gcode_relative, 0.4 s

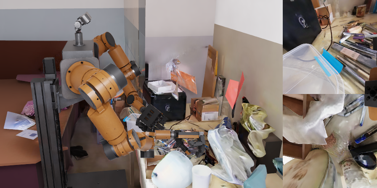R 548 -286 70, 7 -23 -97, -80 57 -19, 35, tips -96 -77 145, -94 -112 148, -70 -129 147, -37 -90 43, -19 -109 34. L 407 15 67, 50 32 -81, 77 -59 24, 15, tips -97 82 141, -81 93 141, -56 108 137, -37 90 42, -18 109 36. Camera 32 -1706 984, 13 93 -34, 99 -14 0

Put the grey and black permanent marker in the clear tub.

T1 G91 G1 X-0.3 Y-0.2 Z0.5 A0.0 B0.0 C0.0 S34.4
T2 G91 G1 X-0.1 Y5.7 Z-14.6 A-0.1 B0.1 C0.1 S14.1
